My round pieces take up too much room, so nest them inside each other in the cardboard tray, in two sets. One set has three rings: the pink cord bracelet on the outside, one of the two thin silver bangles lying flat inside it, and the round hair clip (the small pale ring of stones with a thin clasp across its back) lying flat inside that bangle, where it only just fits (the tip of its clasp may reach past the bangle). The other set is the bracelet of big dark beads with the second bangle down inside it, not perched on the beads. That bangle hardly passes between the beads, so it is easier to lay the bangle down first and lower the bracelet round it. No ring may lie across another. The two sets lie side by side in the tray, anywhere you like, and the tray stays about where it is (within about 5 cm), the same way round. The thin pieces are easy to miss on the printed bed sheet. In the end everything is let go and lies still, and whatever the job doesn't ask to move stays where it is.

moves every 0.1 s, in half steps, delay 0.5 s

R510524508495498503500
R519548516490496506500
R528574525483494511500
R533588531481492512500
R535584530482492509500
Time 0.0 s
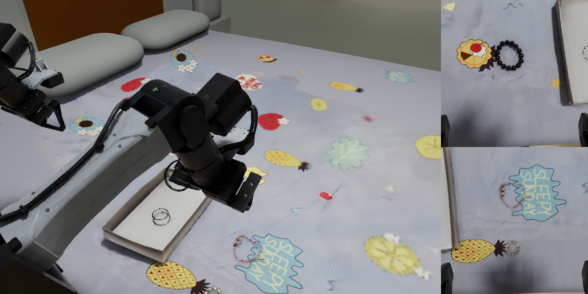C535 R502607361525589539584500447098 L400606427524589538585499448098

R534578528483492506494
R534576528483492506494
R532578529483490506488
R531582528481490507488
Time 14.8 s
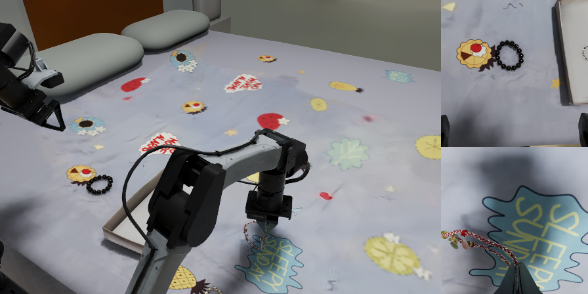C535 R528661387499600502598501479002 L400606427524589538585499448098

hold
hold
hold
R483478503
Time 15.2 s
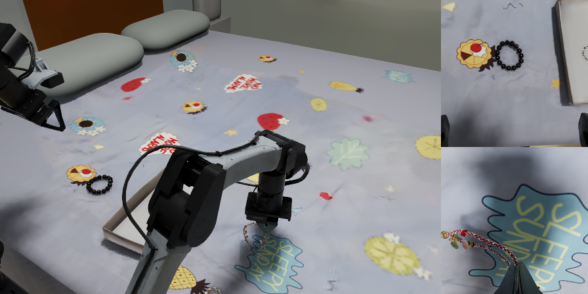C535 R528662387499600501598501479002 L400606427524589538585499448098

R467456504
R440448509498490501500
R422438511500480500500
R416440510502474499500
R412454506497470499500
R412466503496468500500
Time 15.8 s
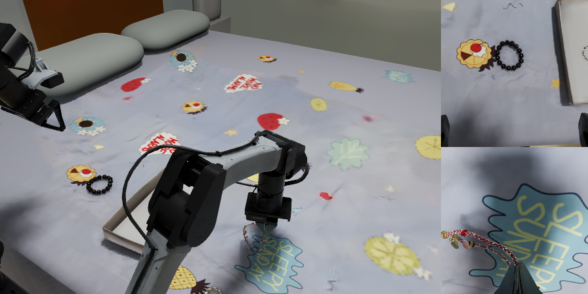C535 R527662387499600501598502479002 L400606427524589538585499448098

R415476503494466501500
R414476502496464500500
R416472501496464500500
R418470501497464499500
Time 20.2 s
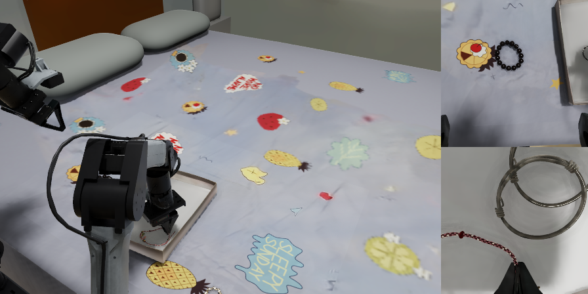C535 R467675401501600496579501561002 L400606427524589538585499448098

R501504497
R501504497
R501504497
R501504497
R500500500499500498508 L516514495497502502500
R499494503499500498508 L531528490493504504500
R499488503497500499506 L549546488491506508500
R497480502 L558554487489506509500
R497480502 L546546498493502507500
R497458502 L547548499493500507500
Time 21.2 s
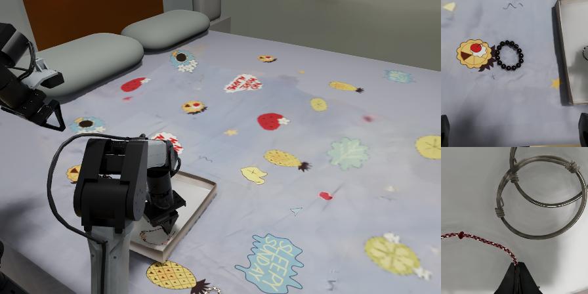C535 R467675401501600496579501561003 L400606427524589538585499448098

R497438502 L550548497493500507500
R497430502 L547544496493500507500
R502412496507498500500 L549548495493502507494
R509396485507496500500 L549548495493500507494
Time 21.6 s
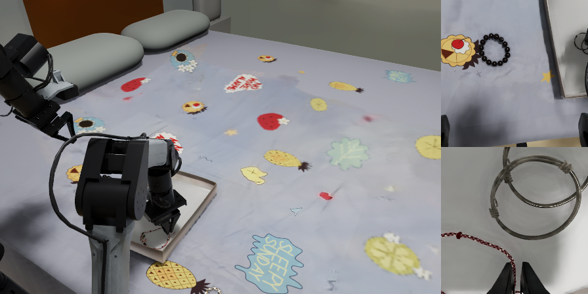C535 R467675401502600495579502561009 L408613423523592531581499442098

R512386481510494501500 L550548493493502507488
R523382469514492500511 L552550493491502508488
R531394452515488502511 L552552493492502510488
R533412444513488502506 L551550494492502510488
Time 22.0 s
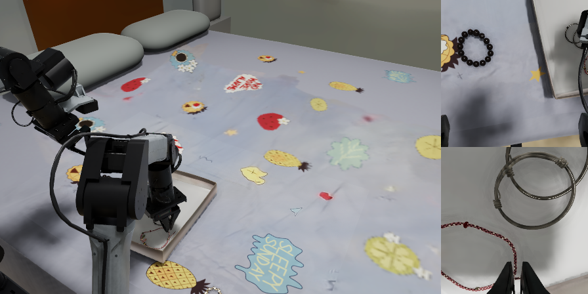C535 R467672401501600492579504561009 L416621421521595525579499438097

R535440431508486502513 L551552492492502510488
R534460429508484502513 L550552493491502508488
R532470431511484503506 L549550491491502508488
R537472439515484502513 L550552490491502508488
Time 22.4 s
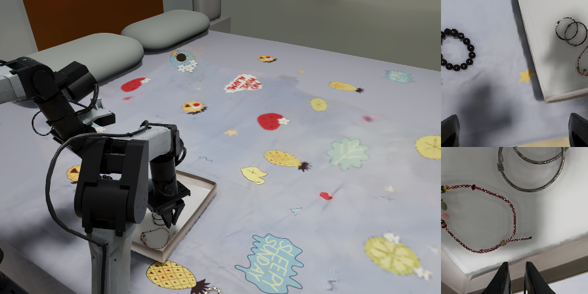C535 R471663397501600492579504562016 L424628419518597519576499435081

R541472449519482500513 L554552488491504508488
R538474455521482499507 L554548488491504508488
R538482455521480499513 L556546488491504508488
R538488455521480499512 L560542491492504505488
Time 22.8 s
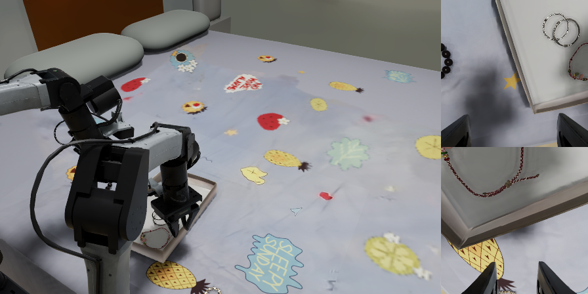C535 R479659385499599490576507564032 L433637417514598513574498432063

R537490458519480500506 L557538490492504505488
R538496460520480497506 L558540487492504505488
R540502461520480497506 L562544485489504505488
R535502466520480497500 L557542486489504505488
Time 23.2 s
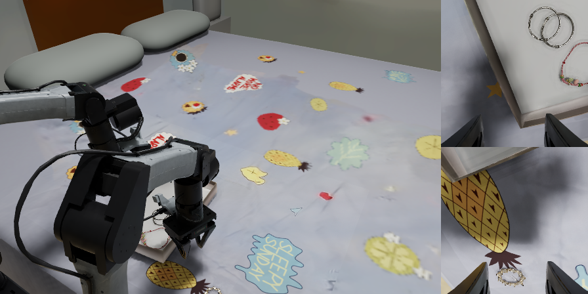C535 R486661372498599490574508567047 L440646414508599507571499429045

R531498478518484496500 L554540485489504505492
R525492494519486493500 L545534486492502505500
R519488500519488493500 L541528486493502504500
R517484504516492492500 L532524487493500504500
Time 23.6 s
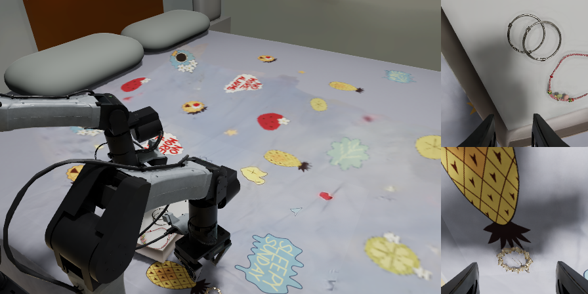C535 R493665361496600491570509571060 L449654412504600502568499427027

R513480506516494492500 L524518490495500503500
R507476512515494493500 L521516492
R504474514515496493500 L518514491
R502472518515496493500 L518514491
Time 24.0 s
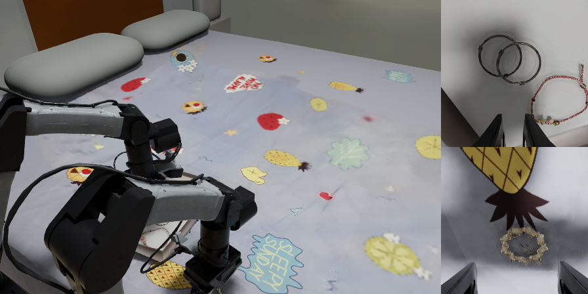C535 R498669354494600492567510574062 L457661411502600498566497425017

R501472516513498494500 L519514493
R500472514512498493500 L519514493
R500472514512498493500 L519514493
R500476512510498494500 L513512494
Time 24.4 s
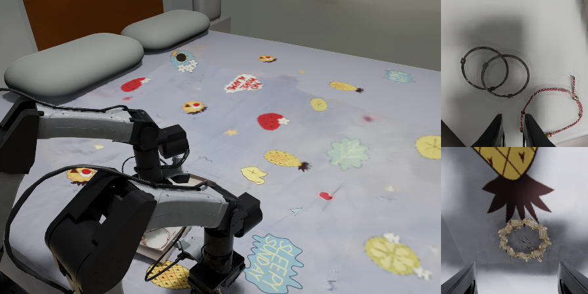C535 R499671352494600494566508575062 L461664410501600496565496424017

R500484507508500497500 L508508495
R499494506 L505504497
L505502497
L505502497
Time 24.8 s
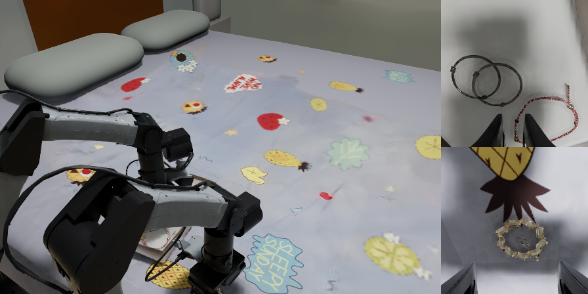C535 R500670353496600496565506576062 L463666409502600496565496424017

L505502497
L501504494
L496504493
L494502494
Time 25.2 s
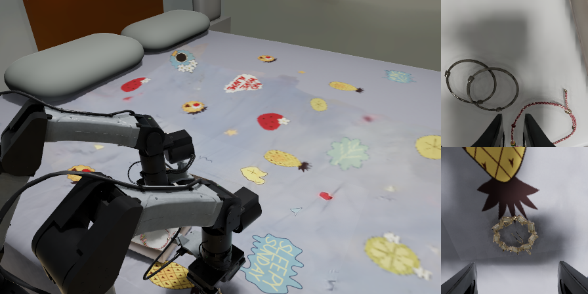C535 R500667354497600500565502576062 L464667409502600496565496424017

L496500498
L497500499
hold
hold
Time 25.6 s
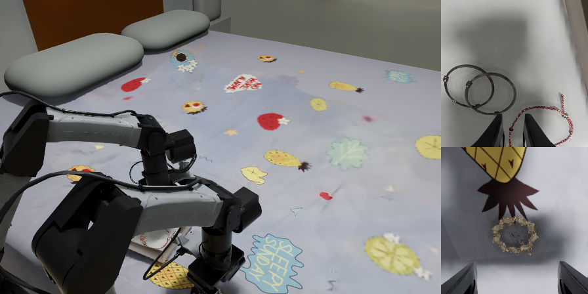C535 R500667354497600500565502576062 L465667409502600496565496424017

hold
hold
L508516505500486500500
L514528508498474501500
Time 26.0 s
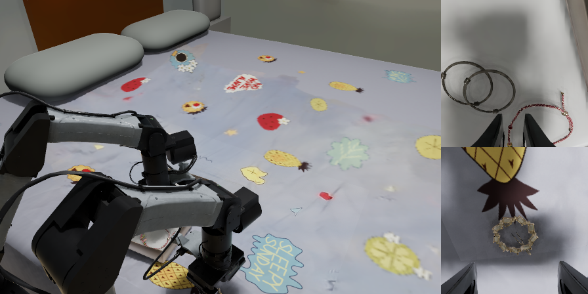C535 R500667354497600500565502576062 L465667408501600495565496425017

L517532508498470501500
L517532508500476500500
L516524507502482496500
L514520508503488493500
L512522504502490496500
L506520501502494499500
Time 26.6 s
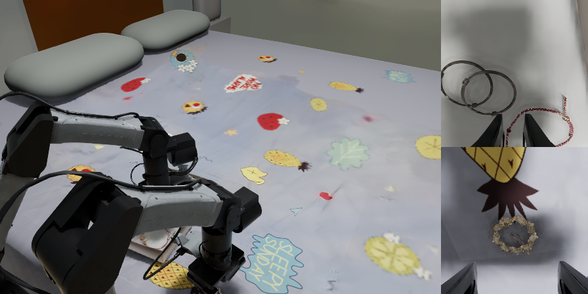C535 R500667354497600500565502576062 L465669408499600494570497429017

L500524500
L499526498
L498530497
L496528498
